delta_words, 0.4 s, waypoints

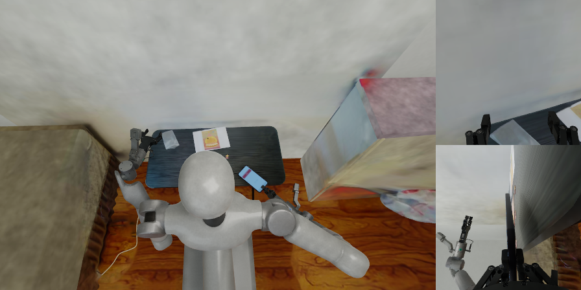R 227 1202 366, -73 1 68, 5 100 4, 9. L -356 1002 603, 24 26 94, 97 -3 -24, 70. Camera 1228, -2 88 47, 100 2 0

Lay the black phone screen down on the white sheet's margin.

R left 29 up 48 away 38 tipaway 19 cw 5 tipright 21 close 9
